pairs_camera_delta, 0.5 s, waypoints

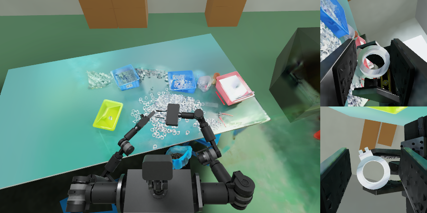R -21 54 1287, -97 -5 23, -13 93 -34, 40. L -53 50 1276, 67 -63 40, 26 -30 -92, 28. Camera 1338, -2 -55 -83

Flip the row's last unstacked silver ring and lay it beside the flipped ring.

R: position x=-6 y=-1 z=-3 rotation rx=+0.4 ry=+0.4 rz=-0.2 grip=-1 | L: position x=-2 y=-1 z=+1 rotation rx=+0.0 ry=-0.4 rz=-0.1 grip=-6
